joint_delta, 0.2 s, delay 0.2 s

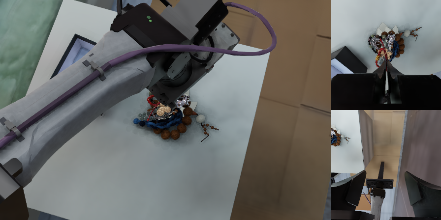R joints -10 85 110 -87 -5 -10, 272 -272 305, 47 1 -88, 2 -100 0, 87. L joints -27 111 91 -57 4 6, 341 47 93, 17 -17 -97, -56 -83 4, 2. Camera 144 -1 755, 25 7 -97, 27 -96 0

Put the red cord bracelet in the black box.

L682412459489572395498
